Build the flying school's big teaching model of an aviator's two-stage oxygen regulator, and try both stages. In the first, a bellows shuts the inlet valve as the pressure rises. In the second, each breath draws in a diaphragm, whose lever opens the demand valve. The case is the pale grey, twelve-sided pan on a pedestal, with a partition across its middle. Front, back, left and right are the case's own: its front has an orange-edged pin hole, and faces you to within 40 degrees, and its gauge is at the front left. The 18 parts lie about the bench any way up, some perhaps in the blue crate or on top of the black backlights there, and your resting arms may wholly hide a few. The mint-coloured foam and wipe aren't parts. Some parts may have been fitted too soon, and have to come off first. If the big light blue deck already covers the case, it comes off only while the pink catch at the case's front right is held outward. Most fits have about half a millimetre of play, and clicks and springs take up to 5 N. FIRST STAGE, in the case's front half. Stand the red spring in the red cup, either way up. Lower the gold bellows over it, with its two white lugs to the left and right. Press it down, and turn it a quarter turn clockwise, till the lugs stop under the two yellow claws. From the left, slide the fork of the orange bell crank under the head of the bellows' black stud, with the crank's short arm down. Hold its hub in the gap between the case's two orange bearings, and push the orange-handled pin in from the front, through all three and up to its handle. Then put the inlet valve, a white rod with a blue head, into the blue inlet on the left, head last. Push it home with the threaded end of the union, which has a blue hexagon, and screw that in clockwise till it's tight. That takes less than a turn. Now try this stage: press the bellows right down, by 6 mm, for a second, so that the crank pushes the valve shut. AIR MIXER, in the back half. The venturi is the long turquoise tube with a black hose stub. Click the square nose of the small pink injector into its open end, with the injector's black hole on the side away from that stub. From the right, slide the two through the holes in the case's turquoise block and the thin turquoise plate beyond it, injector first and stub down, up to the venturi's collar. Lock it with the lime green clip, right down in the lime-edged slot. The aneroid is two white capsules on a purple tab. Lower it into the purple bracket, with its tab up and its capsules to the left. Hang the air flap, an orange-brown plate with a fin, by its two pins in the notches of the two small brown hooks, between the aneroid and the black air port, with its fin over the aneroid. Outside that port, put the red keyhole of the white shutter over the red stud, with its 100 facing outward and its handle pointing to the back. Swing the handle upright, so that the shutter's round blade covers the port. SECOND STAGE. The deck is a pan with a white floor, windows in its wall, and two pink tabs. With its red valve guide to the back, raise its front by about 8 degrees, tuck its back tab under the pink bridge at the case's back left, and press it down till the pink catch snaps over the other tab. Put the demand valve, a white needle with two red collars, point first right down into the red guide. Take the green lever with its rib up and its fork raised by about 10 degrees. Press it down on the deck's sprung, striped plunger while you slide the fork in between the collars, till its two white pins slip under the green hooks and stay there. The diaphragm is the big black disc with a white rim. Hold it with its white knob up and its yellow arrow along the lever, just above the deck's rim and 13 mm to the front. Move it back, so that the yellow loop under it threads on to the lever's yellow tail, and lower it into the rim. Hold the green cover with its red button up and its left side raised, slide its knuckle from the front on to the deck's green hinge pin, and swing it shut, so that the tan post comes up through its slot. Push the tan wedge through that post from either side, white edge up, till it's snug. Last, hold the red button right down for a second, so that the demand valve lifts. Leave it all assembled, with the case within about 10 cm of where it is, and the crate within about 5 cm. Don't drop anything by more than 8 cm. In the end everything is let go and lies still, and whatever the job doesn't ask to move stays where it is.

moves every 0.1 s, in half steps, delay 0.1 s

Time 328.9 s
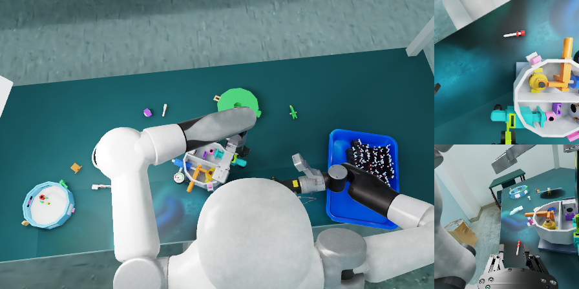C569 R527770309402515488494536593035e636714270 L510779346504600497407505537009e442686314

L449458470494492466492
L439466469491492470492
L437476467493492476492
L440480465495492476492
